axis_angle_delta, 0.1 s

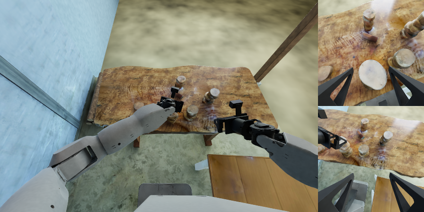R 438 -255 278, 64 10 -76, 18 -98 1, 89. L 613 -23 151, 61 -22 -76, -34 -94 0, 89. Head 0 58. Camera 161 60 849, 53 0 -85, 1 -100 0

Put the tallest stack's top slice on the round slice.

right position: -0.1 0.1 -0.1; rotation: 0.40 0.85 0.33 0.3
left position: -0.3 -0.1 -0.7; rotation: 0.46 0.54 -0.70 0.4
